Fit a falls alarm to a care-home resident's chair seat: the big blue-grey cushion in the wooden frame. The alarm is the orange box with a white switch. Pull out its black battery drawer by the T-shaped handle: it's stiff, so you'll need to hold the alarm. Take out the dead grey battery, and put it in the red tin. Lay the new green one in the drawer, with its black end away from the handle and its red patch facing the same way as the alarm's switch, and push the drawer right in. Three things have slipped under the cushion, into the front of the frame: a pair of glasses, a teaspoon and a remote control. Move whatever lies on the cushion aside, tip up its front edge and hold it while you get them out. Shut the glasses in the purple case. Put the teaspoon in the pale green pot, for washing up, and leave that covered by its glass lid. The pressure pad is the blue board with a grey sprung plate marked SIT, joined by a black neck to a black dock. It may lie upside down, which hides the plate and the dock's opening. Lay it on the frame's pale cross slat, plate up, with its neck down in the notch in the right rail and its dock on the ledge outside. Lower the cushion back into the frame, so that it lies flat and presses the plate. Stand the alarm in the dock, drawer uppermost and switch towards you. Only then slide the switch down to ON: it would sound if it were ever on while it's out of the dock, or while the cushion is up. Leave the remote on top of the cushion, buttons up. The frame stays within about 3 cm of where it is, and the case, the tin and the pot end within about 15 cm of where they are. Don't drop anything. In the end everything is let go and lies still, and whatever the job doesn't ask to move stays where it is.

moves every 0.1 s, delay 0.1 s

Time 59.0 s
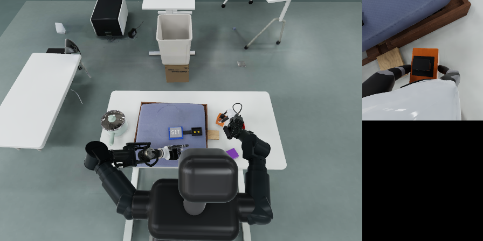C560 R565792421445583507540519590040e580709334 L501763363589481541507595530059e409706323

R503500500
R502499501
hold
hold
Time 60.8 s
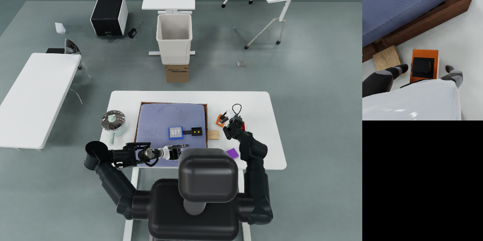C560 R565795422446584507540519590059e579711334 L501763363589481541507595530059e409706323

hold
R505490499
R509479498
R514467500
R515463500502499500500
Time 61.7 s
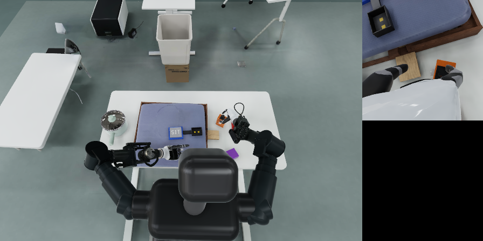C560 R559779412439579505523512596059e590696331 L501763363589481541507595530059e409706323

R449506467508482509500e512518496
R452519467506484508500
R459520473504487506500
R466516479502489504500
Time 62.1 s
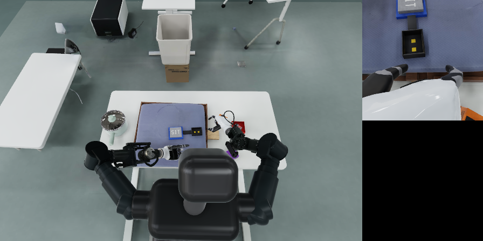C560 R536781399429570496495500600059e594701330 L501763363589481541507595530059e409706323

R484509490501494502500
R495503497e502506499
hold
R502501500
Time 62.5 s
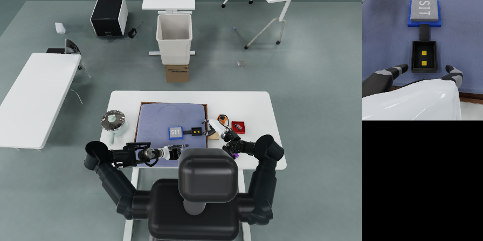C560 R531783396428569493490499599059e593705330 L501763363589481541507595530059e409706323

hold
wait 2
R496507500
R491515499
R486520497
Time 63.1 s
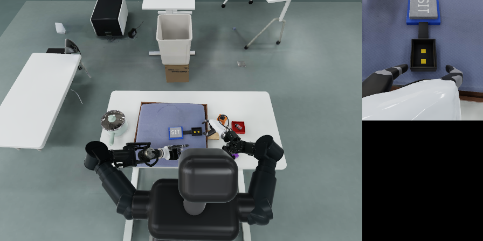C560 R531785397428569494490499600059e592706330 L501763363589481541507595530059e409706323

R486520497
R491512498500500500460
R496504498500501500460
R499500499500501500460e506506496
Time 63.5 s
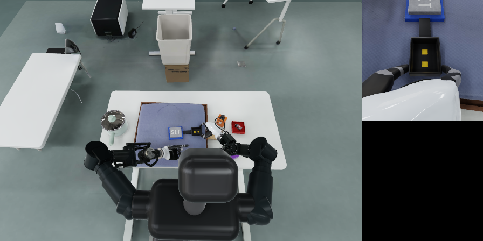C560 R527790396428569494490499600049e589712331 L501763363589481541507595530059e409706323

R499501499500500500460e508507496
R503504499499500500460
R501502500
hold
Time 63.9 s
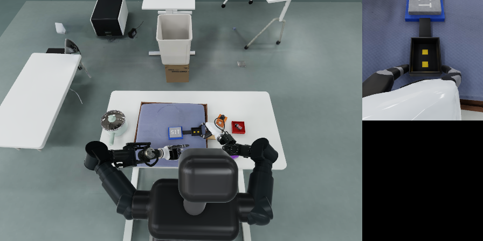C560 R527791396428569494490499600050e590713330 L501763363589481541507595530059e409706323

hold
hold
hold
hold
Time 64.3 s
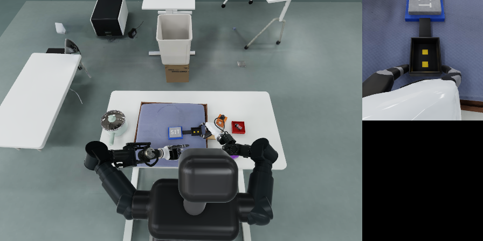C560 R527791396428569494490499600050e590713330 L501763363589481541507595530059e409706323

hold
R501491500 L492504492498499500500
R501482500 L484508483495499500500
R500475502 L472514471492498500500
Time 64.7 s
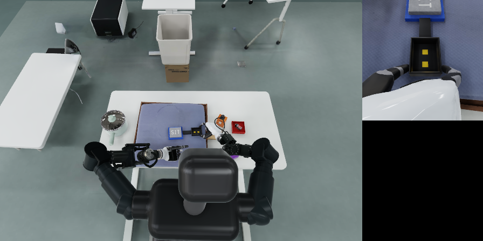C560 R527789395428569493490500600050e591712330 L499764360589481542507596528059e407706321

R499475502 L464518462490497500500
R499484502e509494497 L461520458488497501500
R500493502e508502496 L461519459488497501500
R503502499 L462523466489494501500
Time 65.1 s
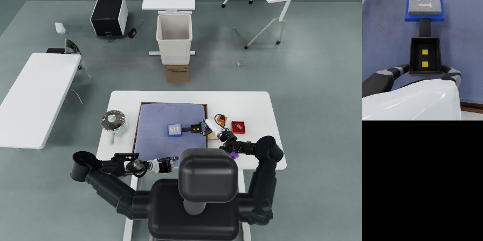C560 R527782396428569494490499599050e593707330 L485771345588488546506599515059e399704310

L463529471489492501500
R498498500 L467538482489487502500
R499497501 L468547493488483503500
R499498501e506506496 L478540497491486502500
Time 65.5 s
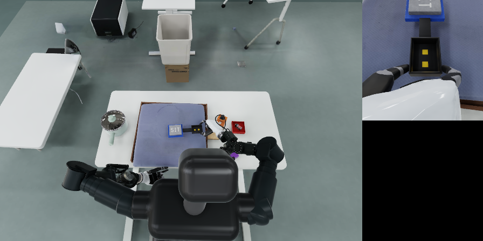C560 R527782396428569493490499600050e594708329 L470785335580498561503600499059e394705302

Re507507496 L484531499493489503500
R504505498 L493516500496494501500
L499505500
R499497501
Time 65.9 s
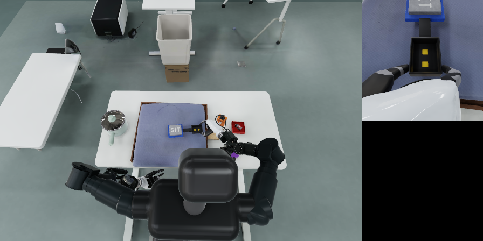C560 R527782396428569493490499600050e596709329 L465795334571506570501600491059e395710303

R499498501
hold
hold
hold
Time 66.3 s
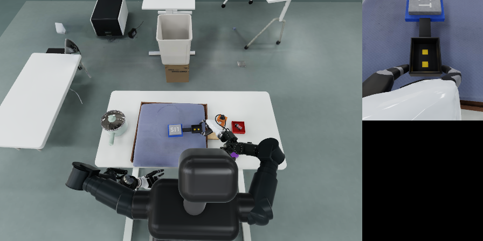C560 R527782396428569494490499599050e596710328 L465795334571506570501600491059e395710303

hold
hold
R514500499500501500490 L501500500501501500500
R527500497
R549500495500503499490 L500500509
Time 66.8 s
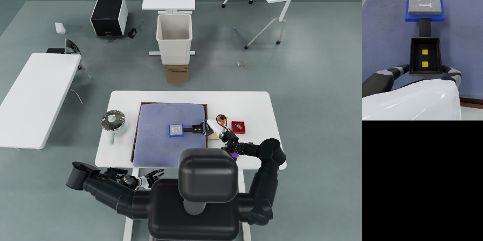C560 R530782395428569494490499600050e599709327 L465795334571505570501600492059e395710303

R563501493499504499490 L499501519500500500500
R571501494499505499490e539497469 L500500524
R571500493500505499490e535499467 L501500524
R575505491499505499490 L502500524
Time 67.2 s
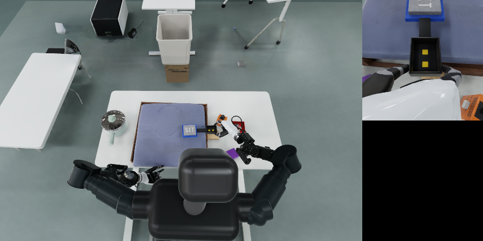C560 R556781392428569496494499600050e612707317 L465796342571505570501600492059e396711306

R573503492500504499490 L502500525
R572501493500505499490 L501499514
R571501493499505499490 L501499504
R557501495500504499490
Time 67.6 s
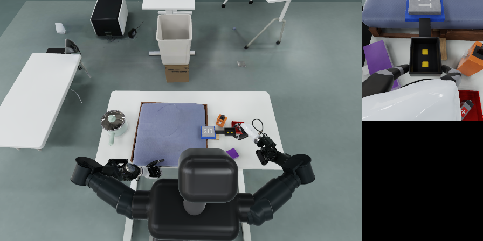C560 R581782390428570499498500600050e620706308 L465796349571505570501600492059e398711308

R543501496500503499490
R520501497
R507500499
hold
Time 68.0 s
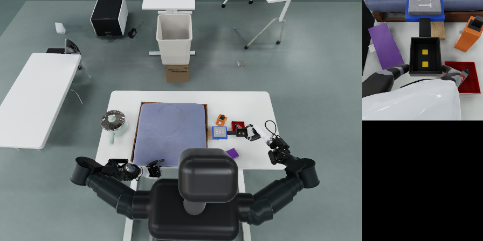C560 R595782388429570501501500600050e622706304 L465796349571505570501600492059e398711308

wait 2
L500492500
L500484500501499499500
L499469501502498498500
L498459503503498497500
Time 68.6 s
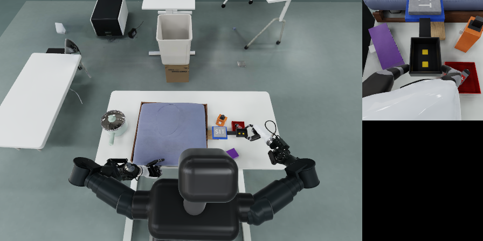C560 R595782388429570501501500600050e622706304 L465791348571504570502600493059e396708306

L499453506504499496500
L498453507504498497500
L498452510504498497500
L499452512504498496500
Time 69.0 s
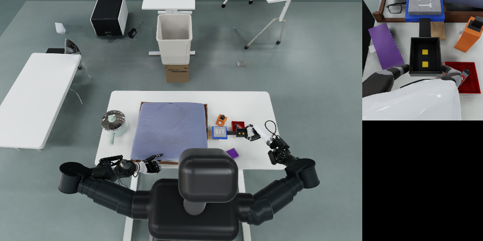C560 R595782388429570501501500600050e622706304 L465773350570498572506600497060e393699297

L499453515504498496500
L498454516504498496500
L499454518505498497500
L499455520505499497500
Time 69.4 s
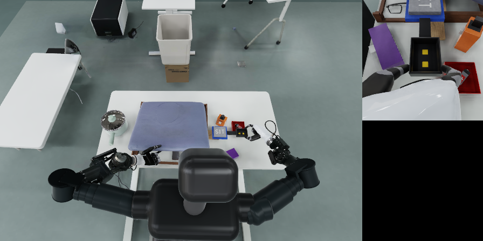C560 R595782388429570501501500600050e622706304 L464754356568491573511599501060e392693290

L499456522504499496500
L498457525504498496500
L499458528505498497500
L499459529505498497500
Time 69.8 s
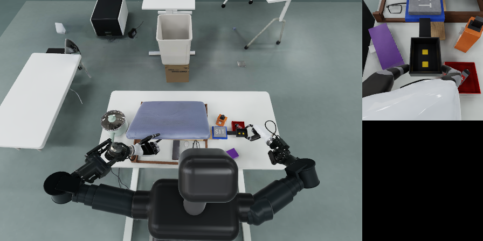C560 R595782388429570501501500600050e622706304 L464737364566485573516599506060e392691288

L500461530505498497500
L500462531504499497500
L500471526503499497500
L500478520503499497500
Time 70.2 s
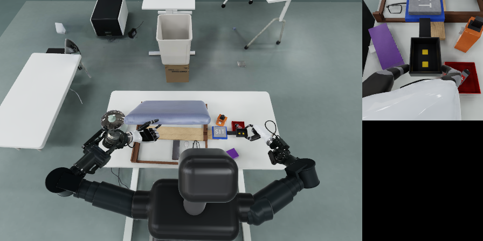C560 R595782388429570501501500600050e622706304 L464723376564478574519597512060e393690293

L500489510
L500496504
hold
hold
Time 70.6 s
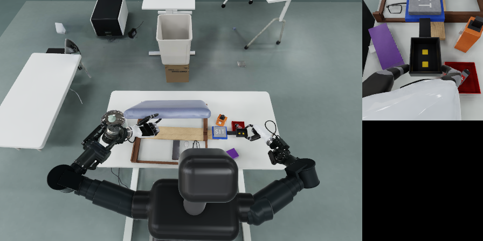C560 R595782388429570501501500600050e621706305 L464719380563476574521597514060e394690295

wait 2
R490504503
R479508506
R461514510
R450517514
R443519514
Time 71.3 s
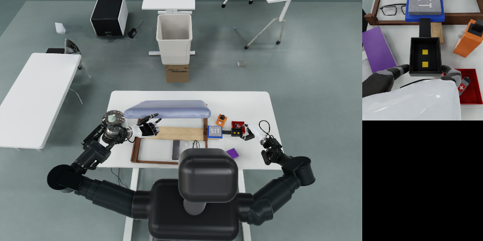C560 R586786391429571502503500600050e619709308 L464719380563475574521597514060e394690295

R442519513
R443519513
R443519514
R458519510
